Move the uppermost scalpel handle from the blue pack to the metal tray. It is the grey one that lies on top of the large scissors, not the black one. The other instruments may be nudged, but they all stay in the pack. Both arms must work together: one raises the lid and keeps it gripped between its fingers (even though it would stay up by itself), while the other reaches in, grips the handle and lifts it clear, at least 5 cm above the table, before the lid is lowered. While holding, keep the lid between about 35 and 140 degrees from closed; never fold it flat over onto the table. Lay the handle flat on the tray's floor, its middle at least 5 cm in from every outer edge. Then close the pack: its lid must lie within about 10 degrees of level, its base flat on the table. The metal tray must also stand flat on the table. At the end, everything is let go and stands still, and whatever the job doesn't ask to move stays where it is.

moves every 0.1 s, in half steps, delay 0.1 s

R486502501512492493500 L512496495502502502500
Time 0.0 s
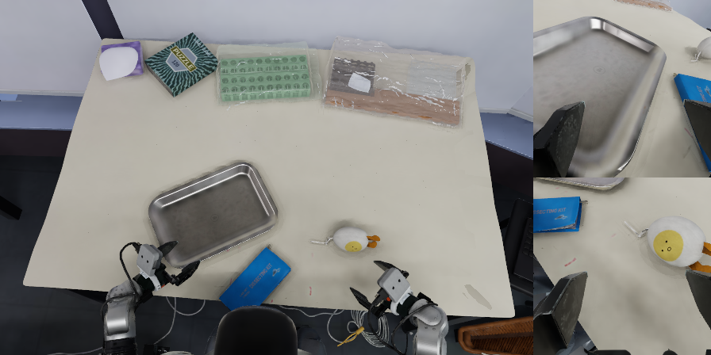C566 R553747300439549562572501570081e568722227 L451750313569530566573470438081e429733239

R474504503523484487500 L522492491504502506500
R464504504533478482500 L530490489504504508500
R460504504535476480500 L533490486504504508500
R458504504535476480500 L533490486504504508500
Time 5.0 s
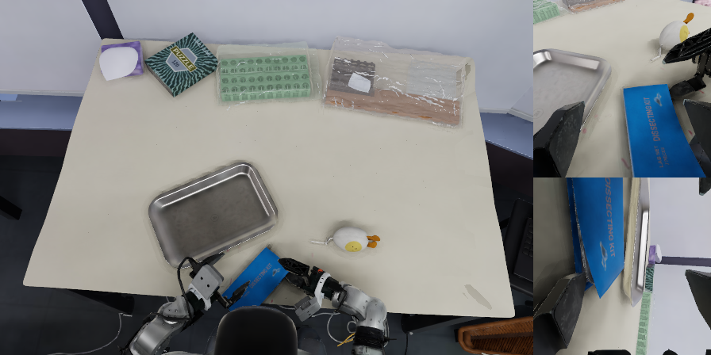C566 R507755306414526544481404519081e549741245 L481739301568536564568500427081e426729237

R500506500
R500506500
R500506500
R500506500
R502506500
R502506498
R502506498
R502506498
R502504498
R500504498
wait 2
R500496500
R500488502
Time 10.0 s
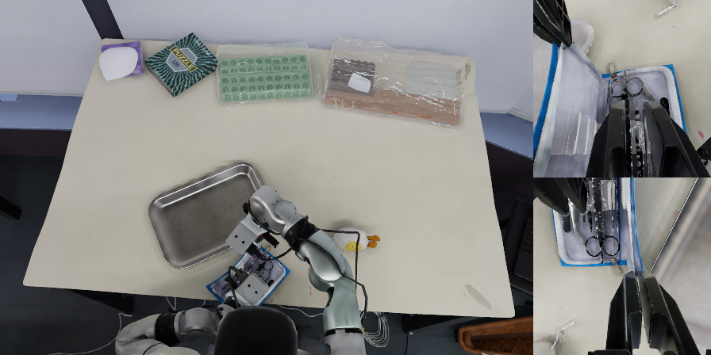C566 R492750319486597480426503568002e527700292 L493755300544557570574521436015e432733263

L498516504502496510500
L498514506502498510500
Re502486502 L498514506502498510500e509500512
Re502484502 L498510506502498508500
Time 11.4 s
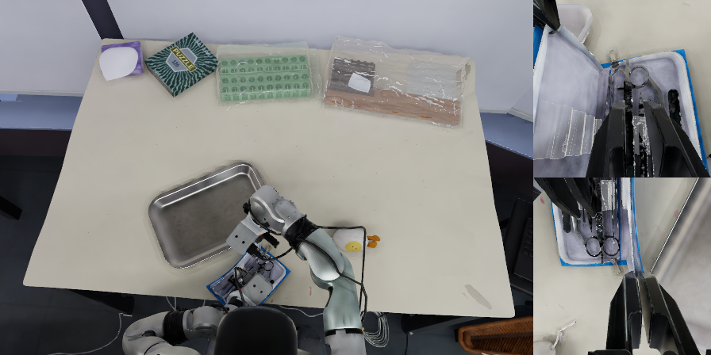C566 R492750319486597480426503568002e527698293 L493760301537560571573528438015e435734265

L497514516502494500500
L497514512
L499514512
L498514508500498500500
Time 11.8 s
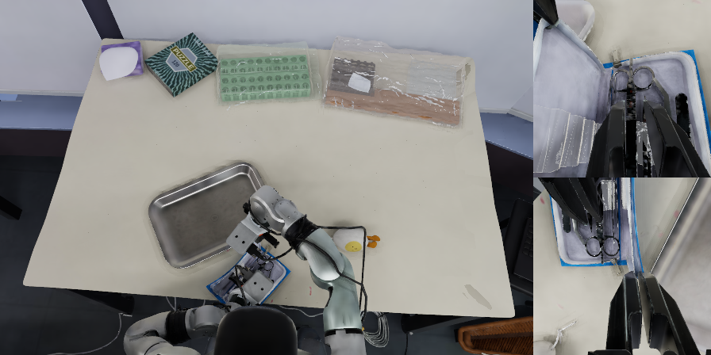C566 R492750319486597480426503568002e527698293 L493762303535560572575528440015e436735265

L498516508
L498516506
L498512504
L498510500
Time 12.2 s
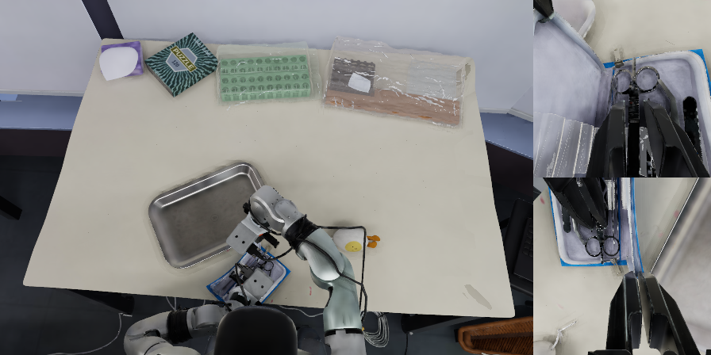C566 R492750319486597480426503568002e527698293 L493764305535559573576528441015e436735264

L498508498
L498508496498500504494
L496508496498500504494
L496506496498500502491
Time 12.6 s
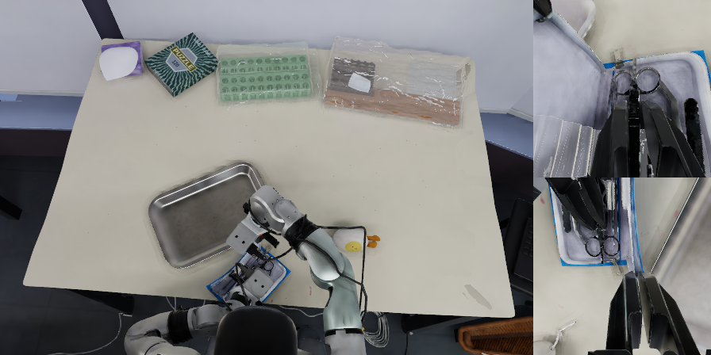C566 R492750319486597480426503568002e527698293 L493764305535559573576528441011e436735264

L496506498498500502492
L496506498498500502493
L496506498498500502495
L496504498498500502495
L496504498
L496504498
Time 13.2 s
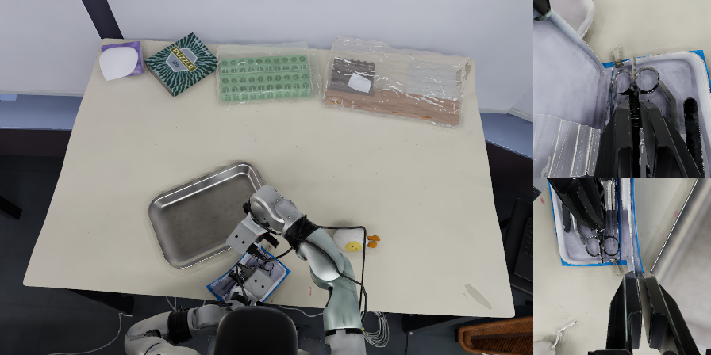C566 R492750319486597480426503568002e527698293 L493764305535559573576528441008e436735264

hold
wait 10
L502486496
L504470490
L505448478498504494492
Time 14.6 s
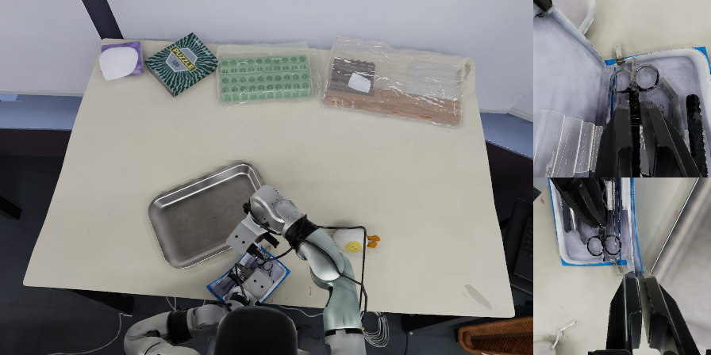C566 R492750319486597480426503568002e527698293 L492764304533561572575530441008e436735264

L509430474499510488492
L509412470501514482492
L508408466499516480492
L511432477501510484492
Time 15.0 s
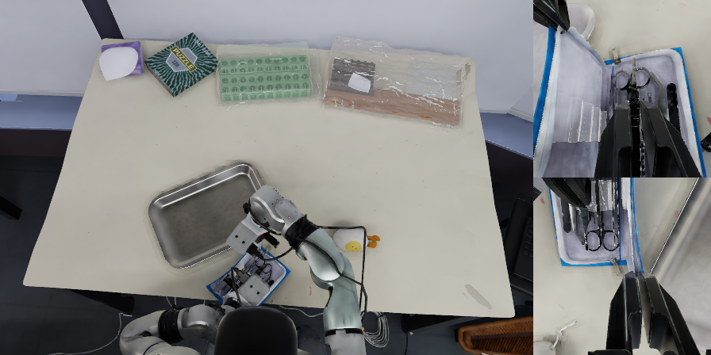C566 R492750319486597480426503568002e527698293 L491755299538562568572526436008e434733265

L512460491501504488492
L510478502504500492492
L510480506504500492492
L510482506504500492492
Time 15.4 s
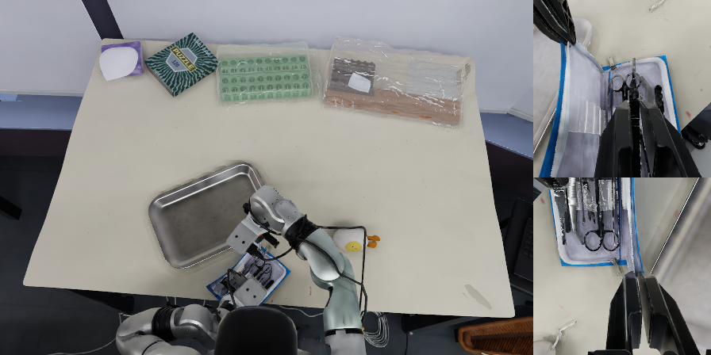C566 R492750319486597480426503568002e527698293 L491751296542562566571523433008e432731266

L510482506504500492492
L508486504504500494492
L506488502
L504492500
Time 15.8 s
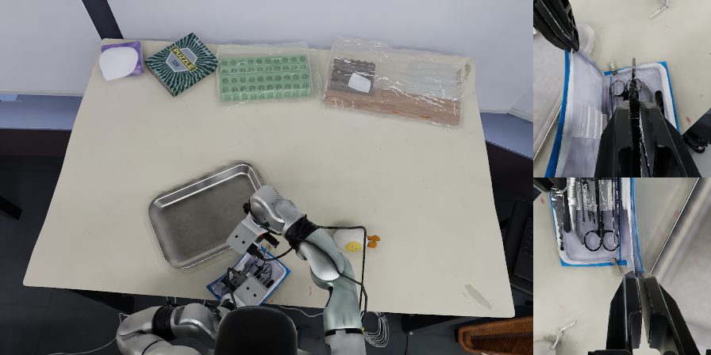C566 R492750319486597480426503568002e527698293 L492749297543560567571523434008e433731267

L504494498
L504494498
L502496498
L502496498
L502496496
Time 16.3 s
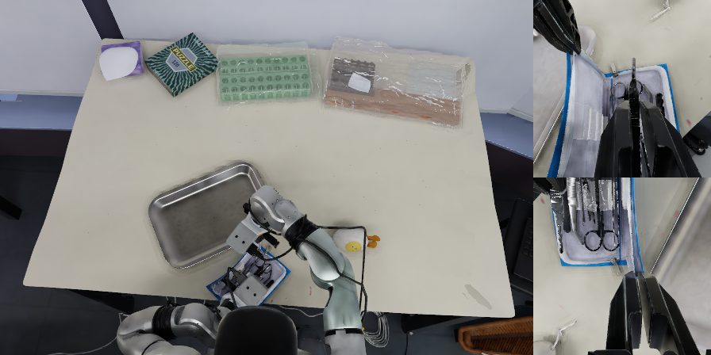C566 R492750319486597480426503568002e527698293 L492749297544560567571522434008e433731267

L502496496
L502496496
L502496496
L504496496
L504496496
L504496496
